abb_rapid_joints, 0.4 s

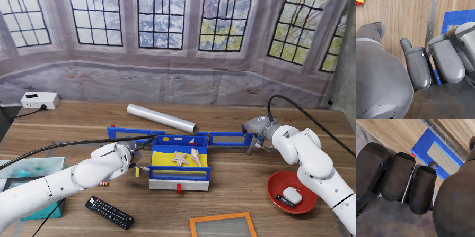R joints -32 -49 -29 -105 -51 -7 43, 644 -235 151, 17 -9 -98, -98 2 -17, 55, tips -55 -128 238, -51 -196 238, -17 -140 136, 2 -141 135, 18 -144 125. L joints 7 54 72 -108 67 4 -49, 595 209 87, 23 64 -74, 93 -38 -3, 29, tips -60 145 227, -58 183 227, -28 144 137, -6 148 132, 11 152 128. Camera -40 31 918, 72 -2 -69, 0 -100 3
T_ROB_R: MoveAbsJ [-32.0,-49.0,-28.9,-104.7,-51.0,-7.2,42.9], vmax, fine, tool0;
T_ROB_R: g_MoveTo 54.7;
T_ROB_R: Set_thumb [-54.8,-128.5,237.8];
T_ROB_R: Set_index [-50.9,-196.4,237.8];
T_ROB_R: Set_middle [-16.7,-140.1,135.6];
T_ROB_R: Set_ring [2.2,-140.6,134.7];
T_ROB_R: Set_little [18.1,-144.3,124.7];
T_ROB_L: MoveAbsJ [6.7,53.9,72.3,-108.4,67.0,4.1,-48.9], vmax, fine, tool0;
T_ROB_L: g_MoveTo 29.3;
T_ROB_L: Set_thumb [-60.0,144.7,227.4];
T_ROB_L: Set_index [-58.4,182.7,226.8];
T_ROB_L: Set_middle [-27.6,143.8,136.7];
T_ROB_L: Set_ring [-6.2,147.7,132.5];
T_ROB_L: Set_little [11.4,151.5,127.8];

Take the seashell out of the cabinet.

T_ROB_R: g_MoveTo 56.7;
T_ROB_R: Set_thumb [-54.7,-128.8,237.8];
T_ROB_R: Set_index [-50.7,-195.8,237.8];
T_ROB_L: MoveAbsJ [0.7,49.4,73.0,-105.7,64.6,-6.7,-46.2], vmax, fine, tool0;
T_ROB_L: g_MoveTo 36.6;
T_ROB_L: Set_thumb [-61.2,142.5,228.0];
T_ROB_L: Set_index [-59.5,185.4,227.5];
T_ROB_L: Set_little [11.3,151.6,127.7];
